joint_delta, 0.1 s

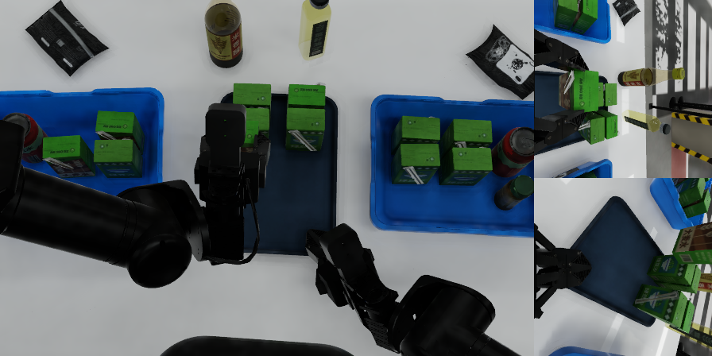R joints -9 -45 57 -106 -46 24 -22, 373 -80 20, 60 40 -69, 56 -83 0, 0. L joints -89 26 -134 -113 118 -30 65, 492 45 186, 71 -2 -70, -3 -100 1, 54. Camera 134 -10 1176, 28 1 -96, 3 -100 0

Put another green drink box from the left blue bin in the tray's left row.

R501501503504497508500500 L577446500613505487462489
